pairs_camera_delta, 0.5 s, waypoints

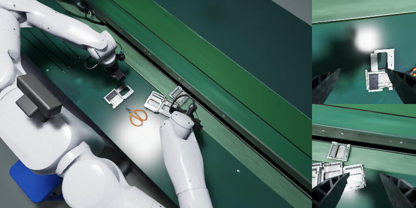R 145 49 890, 33 -12 94, 81 54 -22, 53. L -200 -135 1012, 3 31 95, 66 71 -25, 83. Camera 1017, 0 -29 -96

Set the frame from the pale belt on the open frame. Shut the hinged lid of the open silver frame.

R: position x=-52 y=-98 z=+106 rotation rx=-11.3 ry=-0.1 rz=+6.7 grip=-1 | L: position x=+58 y=+34 z=+14 rotation rx=-5.8 ry=-9.5 rz=+0.7
